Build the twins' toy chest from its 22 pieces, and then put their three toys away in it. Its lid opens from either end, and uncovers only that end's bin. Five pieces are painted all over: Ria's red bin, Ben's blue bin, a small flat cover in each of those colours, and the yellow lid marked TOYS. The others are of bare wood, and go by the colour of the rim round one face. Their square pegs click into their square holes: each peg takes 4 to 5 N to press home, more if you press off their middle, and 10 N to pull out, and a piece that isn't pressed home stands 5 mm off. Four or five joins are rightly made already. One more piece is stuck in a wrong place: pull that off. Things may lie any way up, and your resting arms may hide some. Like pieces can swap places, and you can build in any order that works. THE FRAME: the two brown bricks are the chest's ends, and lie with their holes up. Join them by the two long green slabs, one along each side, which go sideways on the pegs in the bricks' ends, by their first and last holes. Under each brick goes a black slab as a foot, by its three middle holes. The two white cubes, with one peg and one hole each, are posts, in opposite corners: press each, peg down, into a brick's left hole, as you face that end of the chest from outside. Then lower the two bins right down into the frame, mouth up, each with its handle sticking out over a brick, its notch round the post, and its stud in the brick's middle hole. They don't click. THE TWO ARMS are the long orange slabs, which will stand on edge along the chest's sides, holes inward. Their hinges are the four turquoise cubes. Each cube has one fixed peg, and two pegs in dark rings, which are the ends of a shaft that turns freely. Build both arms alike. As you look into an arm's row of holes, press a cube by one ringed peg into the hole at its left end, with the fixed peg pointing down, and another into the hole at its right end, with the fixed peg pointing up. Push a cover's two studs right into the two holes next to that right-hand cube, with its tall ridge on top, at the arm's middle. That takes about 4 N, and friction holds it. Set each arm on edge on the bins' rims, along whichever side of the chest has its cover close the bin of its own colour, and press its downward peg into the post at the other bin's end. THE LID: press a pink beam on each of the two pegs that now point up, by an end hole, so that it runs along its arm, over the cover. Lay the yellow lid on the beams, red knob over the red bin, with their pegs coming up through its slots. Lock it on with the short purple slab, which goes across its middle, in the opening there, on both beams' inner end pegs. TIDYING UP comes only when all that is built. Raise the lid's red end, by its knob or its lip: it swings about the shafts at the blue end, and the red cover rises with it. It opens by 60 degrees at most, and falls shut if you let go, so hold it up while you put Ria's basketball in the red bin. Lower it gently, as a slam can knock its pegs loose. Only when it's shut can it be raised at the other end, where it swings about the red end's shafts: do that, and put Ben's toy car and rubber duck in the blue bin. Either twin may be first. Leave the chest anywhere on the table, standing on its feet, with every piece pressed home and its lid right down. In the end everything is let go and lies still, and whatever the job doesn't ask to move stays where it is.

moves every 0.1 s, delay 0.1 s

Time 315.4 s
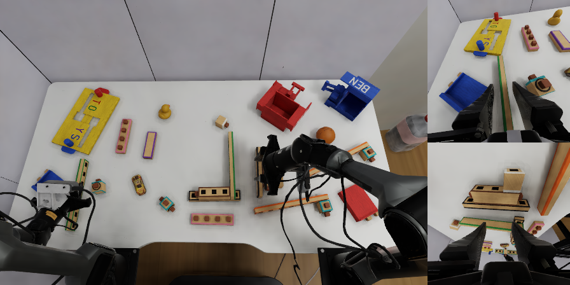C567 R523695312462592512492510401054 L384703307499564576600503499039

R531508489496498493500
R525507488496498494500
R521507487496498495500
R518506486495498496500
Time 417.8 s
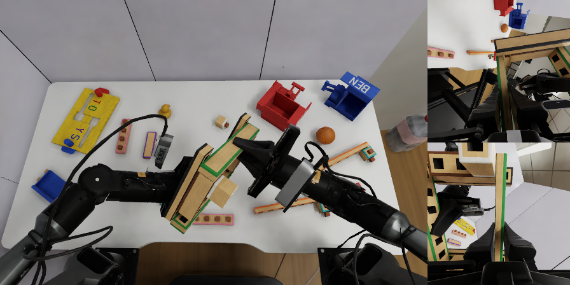C567 R503617303410479538539424552016 L494645286586550506542421545015

L500498498
L500499498
hold
hold
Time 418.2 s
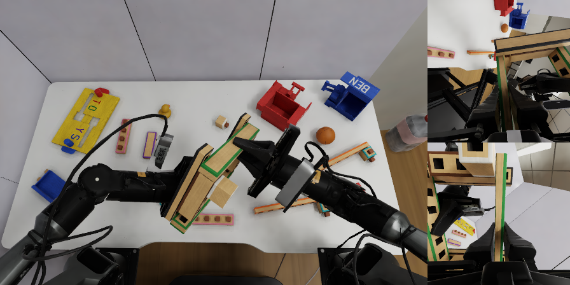C567 R503617303410479538539424552016 L494645286586550506543422545015

L500499498
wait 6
L499502498
L498504497500500501490
L495503498
L493501498
L493501498
L496500498
L499500498
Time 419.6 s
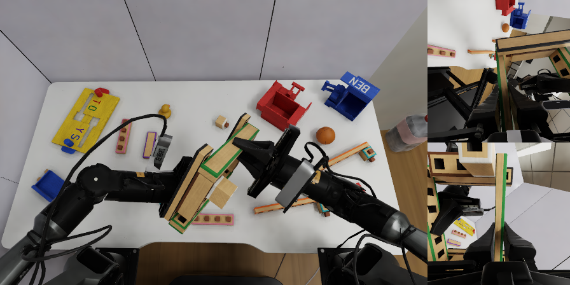C567 R503616303410479537539424552016 L493645286586551505543422546015

L500498499
L501497500
L501497500
L501496500
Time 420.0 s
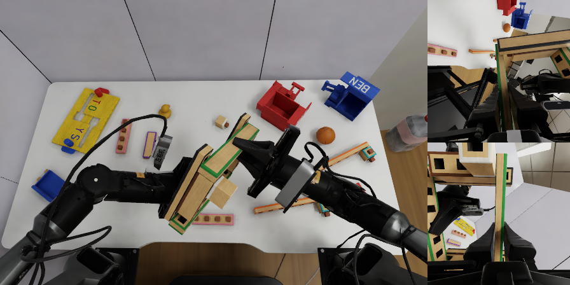C567 R503616303410479537539424552016 L493646285585552505544423547015

L501496500
L501496500
L501497501
L501497501
L501497501
L501496500
L501496500
L501497501
L501497501
L501497501
L501497501
L501497501
L501497501
L500497501
L500497501
L500497501
L501497501
L501497501
L501497501
L500497501
L500497501
L500497501
L501497501
L500497500
L500496500
L500496501
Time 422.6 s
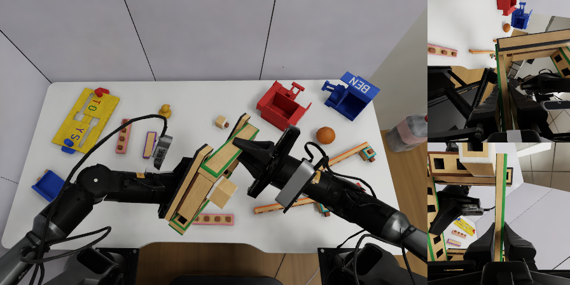C567 R503616303410479537539424552016 L493645285585552505544423546015

L501496501
L501497501
L501497501
L500498502
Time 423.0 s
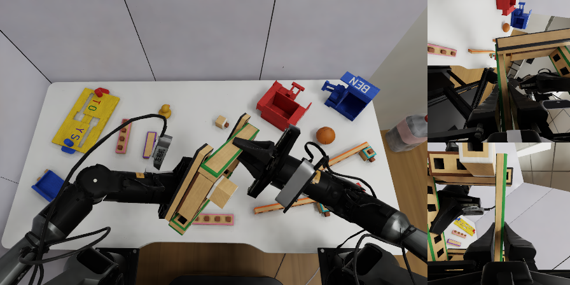C567 R503616303410479537539424552016 L493645285586551505544423547015

L500498502
L500498501
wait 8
L499500501
L499501502
L500500501
L501499501
hold
L501499501
hold
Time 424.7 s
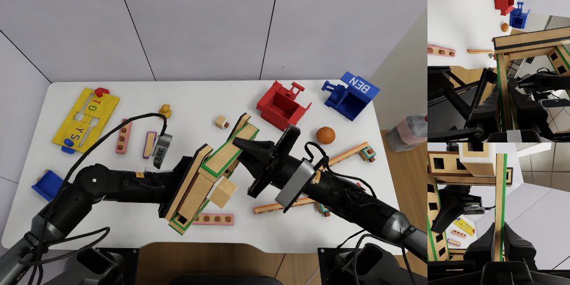C567 R503616303410479537539424552016 L493644285586551505543422546015

L501500502
L501499502
L501499502
L502500502
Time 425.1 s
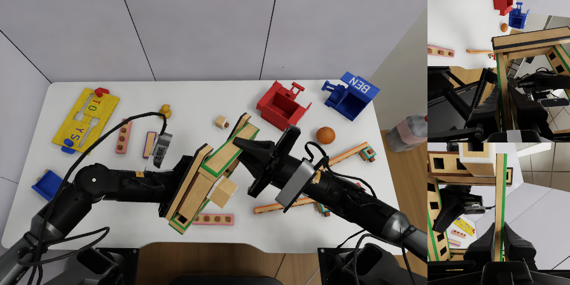C567 R503616303410479538539424552016 L493643286586551505543422545015

L502499502
L502500502
L502500503
L501500502
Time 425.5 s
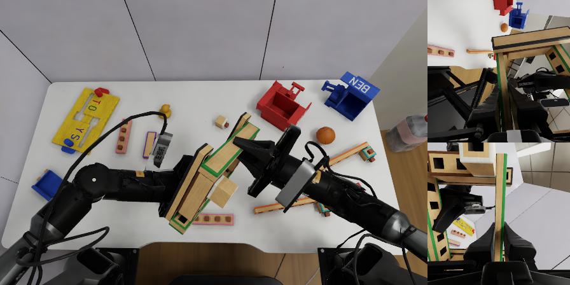C567 R503616303410479538539424551016 L494643286586551505544422545015

L501501502
L501501502
L501501502
L501501502
L501501502
L501501502
L501501502
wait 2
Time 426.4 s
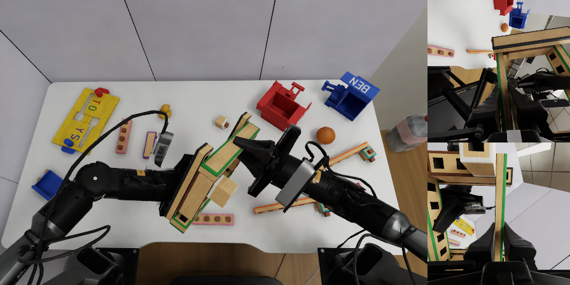C567 R503616303410479538539424551016 L494643286586551505544423546015

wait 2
L500500501
L499500500
L499500501
L499500502
L500501502
L500501502
L501501502
L501501502
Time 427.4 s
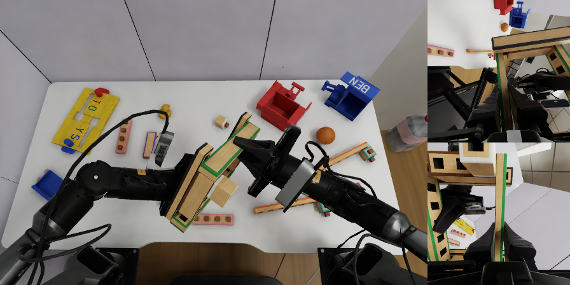C567 R503616303410479538539424551016 L494643286586551504544423546015

L501502502
L501502502
L501502503
L501502503
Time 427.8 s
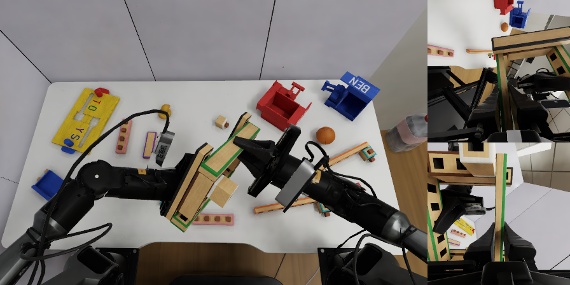C567 R503616303410479538539424551016 L494643286586551504544423546015

L500502503
L500503503
L500503503
L500504503
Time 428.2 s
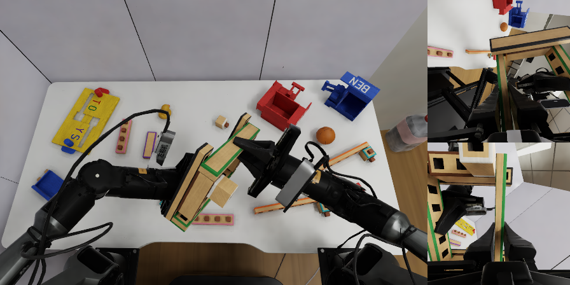C567 R503617303410479538539424552016 L495643287586551504544422545015

L501504503
L501505503
L500504502
L500503501
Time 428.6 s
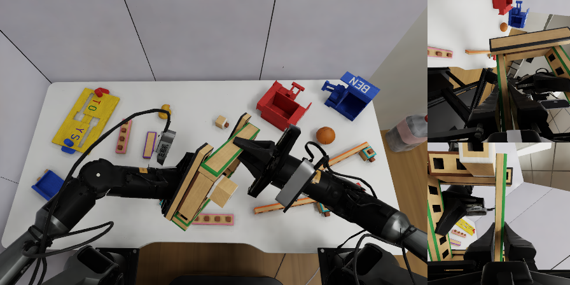C567 R503617303410479538539424552016 L495643287586551504544422545015

L499502500
L498501500
L498501499
L497500499
L497501499
L497501499
L497501499
L497501499
L497501499
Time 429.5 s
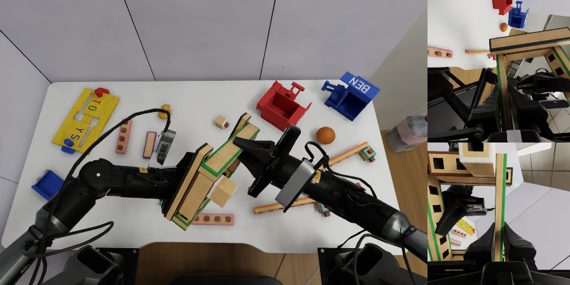C567 R503617303410479538539424552016 L495643287586551504543422545015

L498501499
L498501499
hold
hold
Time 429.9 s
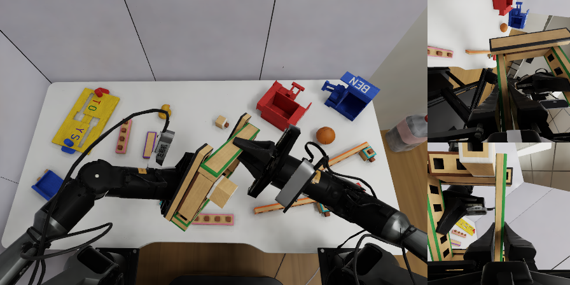C567 R503617303410479538539424552016 L495643287586551505543422545015

L499502500
L499502500
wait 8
L499502499501500499490
L498503499503500499490
L499502498
L500500498
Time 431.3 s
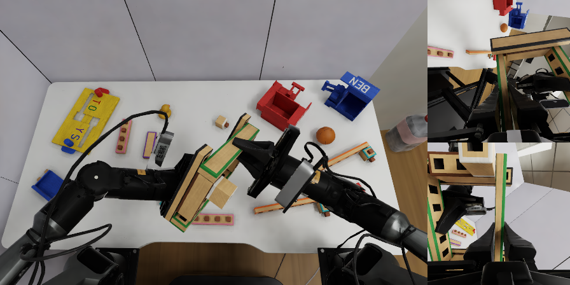C567 R503617303410479537539424552016 L494643286586551505543422545015

hold
L501500499502501499490
L501500499501501500490
L502499500500501500490
